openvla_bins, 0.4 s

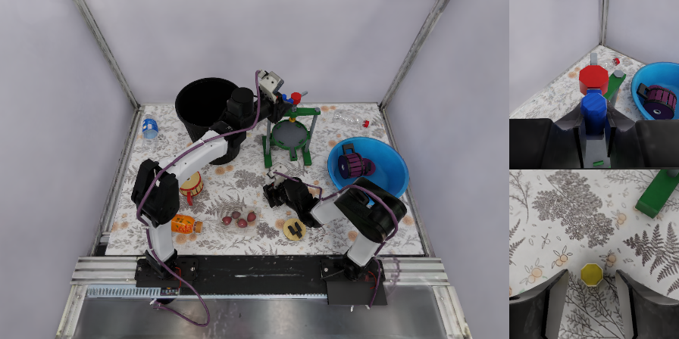R 59 75 1032, -57 -37 74, 77 -55 32, 53. L 103 -211 861, 79 -52 33, 61 66 -43, 16. Camera 961, -1 -51 -86

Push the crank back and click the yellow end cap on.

126 128 133 128 128 128 154 128 128 128 128 128 128 0
